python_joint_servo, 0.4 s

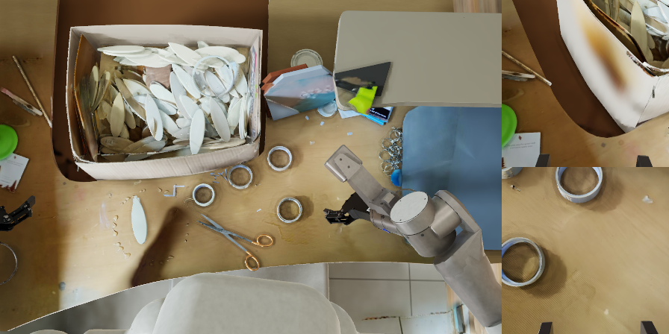R joints -19 59 -8 -136 38 67 12, 276 -187 70, 28 32 -90, 71 -70 -3, 70. L joints 58 25 -57 -120 -26 22 -56, 262 444 143, 75 -31 -58, -38 -92 -1, 70. Camera 104 -7 1080, 23 0 -97, 2 -100 0
right.servo_j([-0.325, 1.024, -0.136, -2.382, 0.663, 1.175, 0.208])
right.gripper.move(0.070)
left.servo_j([1.006, 0.429, -0.998, -2.094, -0.456, 0.378, -0.971])
left.gripper.move(0.070)

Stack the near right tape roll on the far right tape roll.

right.servo_j([0.333, 1.039, -0.872, -2.362, 1.811, 1.191, -0.990])
